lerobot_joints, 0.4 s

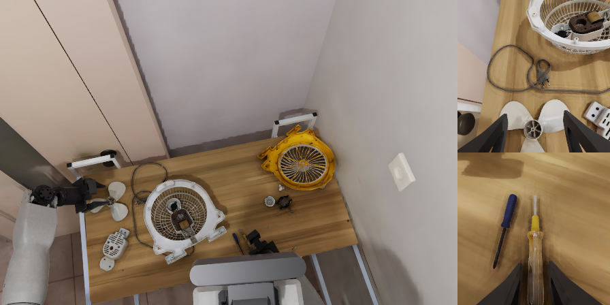R joints 29 -18 22 117 0 -45 6, 331 -66 19, 53 33 -78, 53 -85 -1, 27. L joints 2 56 -7 -83 11 -6 73, 525 435 158, 21 -69 -69, -98 -17 -14, 56. Camera 60 27 1429, 42 -2 -91, -8 -100 -1
{"right_j1.pos": 28.9, "right_j2.pos": -18.4, "right_j3.pos": 21.8, "right_j4.pos": 117.3, "right_j5.pos": 0.3, "right_j6.pos": -44.7, "right_j7.pos": 6.0, "right_grip.pos": 30, "left_j1.pos": 1.8, "left_j2.pos": 55.8, "left_j3.pos": -7.2, "left_j4.pos": -82.6, "left_j5.pos": 11.1, "left_j6.pos": -6.3, "left_j7.pos": 73.2, "left_grip.pos": 62}

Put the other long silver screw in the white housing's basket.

{"right_j1.pos": 34.5, "right_j2.pos": -21.2, "right_j3.pos": 16.7, "right_j4.pos": 128.7, "right_j5.pos": -1.7, "right_j6.pos": -45.1, "right_j7.pos": 6.9, "right_grip.pos": 31, "left_j1.pos": 1.2, "left_j2.pos": 56.5, "left_j3.pos": -12.3, "left_j4.pos": -97.9, "left_j5.pos": 0.5, "left_j6.pos": -13.5, "left_j7.pos": 71.6, "left_grip.pos": 62}
